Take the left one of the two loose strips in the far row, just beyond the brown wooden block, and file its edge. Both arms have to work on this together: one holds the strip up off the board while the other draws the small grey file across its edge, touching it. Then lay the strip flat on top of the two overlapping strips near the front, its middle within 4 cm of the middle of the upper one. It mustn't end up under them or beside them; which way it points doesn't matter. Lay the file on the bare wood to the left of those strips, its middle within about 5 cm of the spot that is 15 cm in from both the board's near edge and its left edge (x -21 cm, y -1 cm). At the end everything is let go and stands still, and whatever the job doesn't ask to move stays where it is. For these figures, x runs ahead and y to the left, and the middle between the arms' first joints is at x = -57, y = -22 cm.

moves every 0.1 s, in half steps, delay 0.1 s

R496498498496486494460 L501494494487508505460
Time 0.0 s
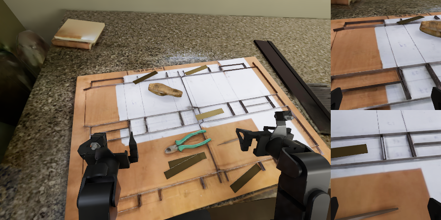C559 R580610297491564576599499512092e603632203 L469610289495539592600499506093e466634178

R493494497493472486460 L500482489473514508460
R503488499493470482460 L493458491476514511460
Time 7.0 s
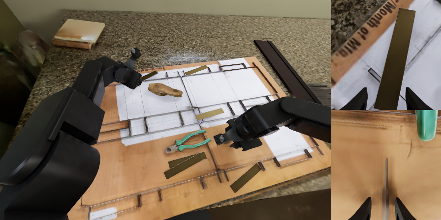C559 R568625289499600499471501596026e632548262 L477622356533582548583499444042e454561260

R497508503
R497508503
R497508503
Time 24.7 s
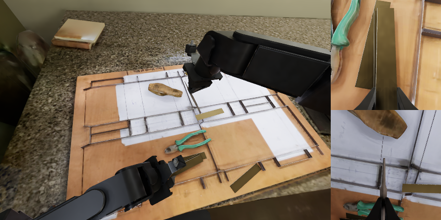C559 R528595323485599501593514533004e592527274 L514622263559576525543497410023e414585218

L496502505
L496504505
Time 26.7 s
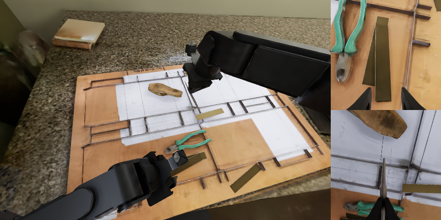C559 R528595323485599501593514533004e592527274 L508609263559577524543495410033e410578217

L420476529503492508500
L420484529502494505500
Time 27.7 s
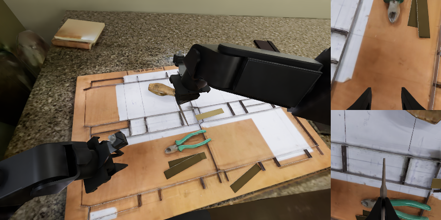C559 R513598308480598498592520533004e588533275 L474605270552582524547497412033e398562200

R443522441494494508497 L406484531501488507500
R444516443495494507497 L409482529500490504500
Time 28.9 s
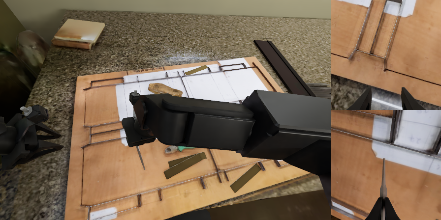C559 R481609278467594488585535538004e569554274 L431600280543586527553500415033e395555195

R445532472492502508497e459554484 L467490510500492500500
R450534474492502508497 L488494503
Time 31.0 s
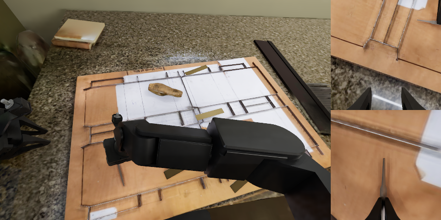C559 R470624273463591484584541536004e560567270 L428599281543586528555500416033e395554195

hold
hold
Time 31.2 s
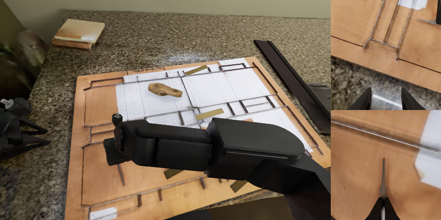C559 R470624273463591485584540536004e560567270 L428599281543586528555500416033e395554195

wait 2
R500500500497500501517
R500500500497500501517
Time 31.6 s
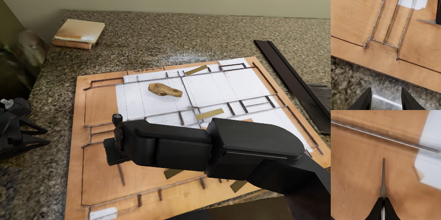C559 R469624273462591484584541536012e560567270 L428599281543586528555500416033e395554195

R501500503500502500514
R504502502
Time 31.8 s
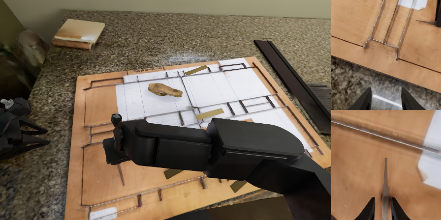C559 R469624273462591484584541536019e560567270 L428599281543586528555500416033e395554195

R506502502
hold
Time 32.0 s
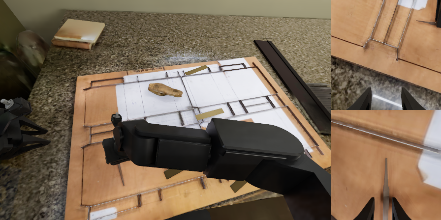C559 R469624273462591484584541536019e560567270 L428599281543586528555500416033e395554195

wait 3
R517466501
R532430503501500498500
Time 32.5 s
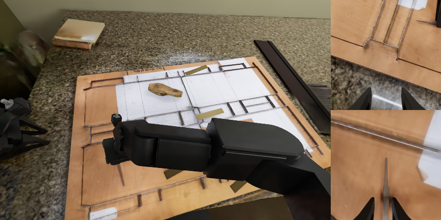C559 R470623273463592484585540535019e561567270 L428599281543586528555500416033e395554195

R551410509511496496500
R553396518522494494500
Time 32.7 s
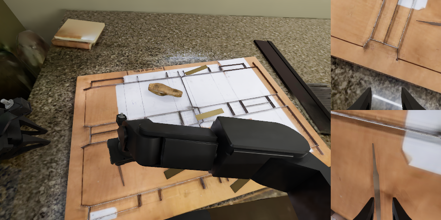C559 R478615274467594487587535535020e565561273 L428599281543586528555500416033e395554195

R560404508521494492500
R564414503520494489500
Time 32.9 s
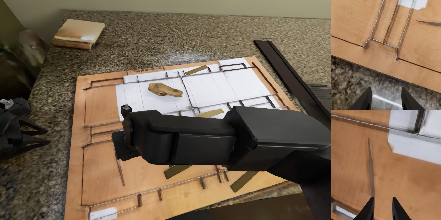C559 R482609275470595492588531536020e568555274 L428599281543586528555500416033e395554195

R538446499514494493500
R510472498507494499500
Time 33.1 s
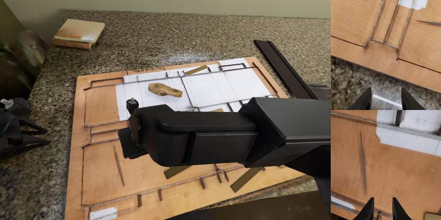C559 R487603276473596497588526539020e571549275 L428599281543586528555500416033e395554195

R499490493
R498492495
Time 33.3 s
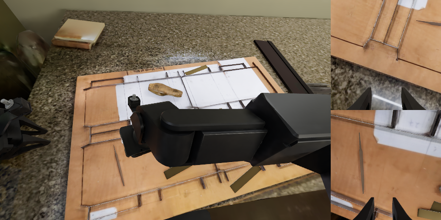C559 R488603276473596497588526539020e572549275 L428599281543586528555500416033e395554195

R496490494
R496490494
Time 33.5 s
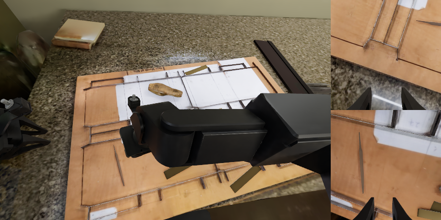C559 R488603276473596497588526539020e572549275 L428599281543586528555500416033e395554195

R498494495e500504500
R499494497e500504500
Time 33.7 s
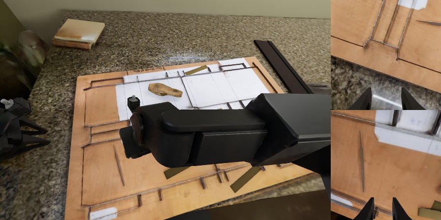C559 R488603275474596495588526540020e572549275 L428599281543586528555500416033e395554195

R497496503
R497496501
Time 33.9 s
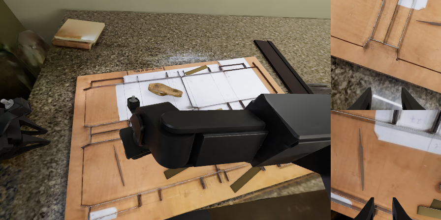C559 R488602275474596496588525541020e572549275 L428599281543586528555500416033e395554195

hold
hold
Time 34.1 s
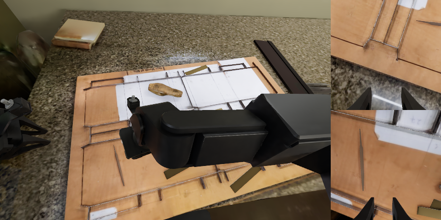C559 R488602275474596496588526540020e572549275 L428599281543586528555500416033e395554195

hold
hold
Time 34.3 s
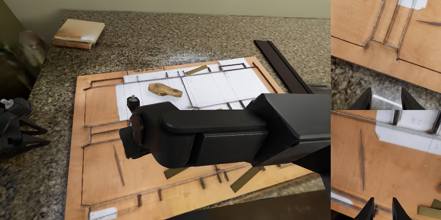C559 R488602275473596497588526540020e572549275 L428599281543586528555500416033e395554195

hold
hold
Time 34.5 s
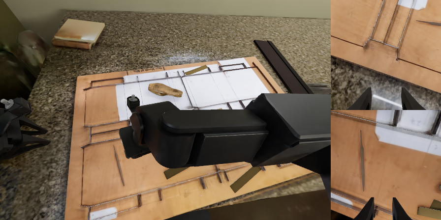C559 R488602275473596497588526540020e572549275 L428599281543586528555500416033e395554195

hold
hold
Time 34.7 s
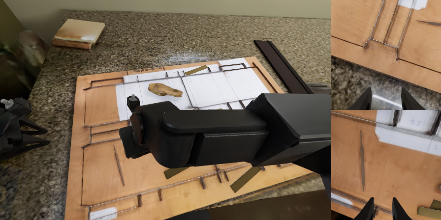C559 R488602276473596497588526540020e572549275 L428599281543586528555500416033e395554195

hold
hold
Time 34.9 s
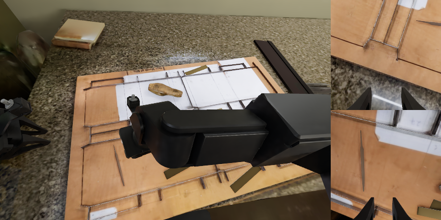C559 R488602276473596497588526540020e572549275 L428599281543586528555500416033e395554195

hold
hold
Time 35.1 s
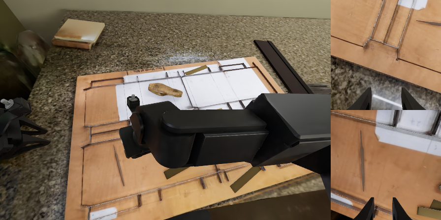C559 R488602276473596497588526540020e572549275 L428599281543586528555500416033e395554195

hold
hold
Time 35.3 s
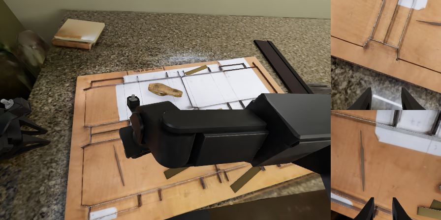C559 R488602276473596497588526540020e572549275 L428599281543586528555500416033e395554195

hold
hold
